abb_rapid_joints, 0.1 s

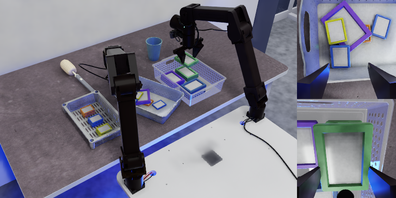R joints 10 117 103 -76 4 9, 387 -253 102, -2 -7 -100, 1 -100 7, 66. L joints -22 107 82 -53 21 43, 342 103 97, 6 -41 -91, -93 -36 10, 57. Camera -592 658 955, 63 -44 -64, -57 -82 0
T_ROB_R: MoveAbsJ [9.7,116.9,103.2,-76.4,4.1,9.3], vmax, fine, tool0;
T_ROB_R: g_MoveTo 66.0;
T_ROB_L: MoveAbsJ [-22.0,106.9,82.3,-52.8,20.8,43.2], vmax, fine, tool0;
T_ROB_L: g_MoveTo 56.9;

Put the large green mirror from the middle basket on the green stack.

T_ROB_R: MoveAbsJ [9.8,117.0,103.3,-76.5,4.1,9.4], vmax, fine, tool0;
T_ROB_R: g_MoveTo 60.4;
T_ROB_L: g_MoveTo 56.5;
